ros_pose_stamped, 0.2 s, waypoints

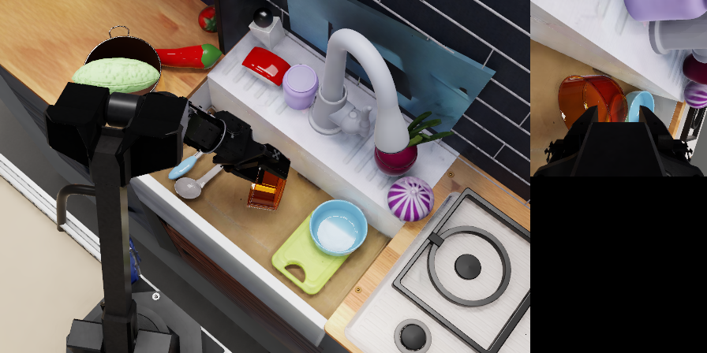R 281 38 -4, 32 -64 -70, 33 -62 71, 43. Camera 23 -169 861, 27 22 -94, 64 -77 0
pose: {position: {x: 0.2812, y: 0.0383, z: -0.0039}, orientation: {x: 0.895, y: 0.220, z: 0.085, w: 0.378}}
gripper: {position: 0.0435}

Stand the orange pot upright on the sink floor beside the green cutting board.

pose: {position: {x: 0.2841, y: 0.0314, z: -0.0041}, orientation: {x: 0.901, y: 0.213, z: 0.084, w: 0.368}}
gripper: {position: 0.0000}
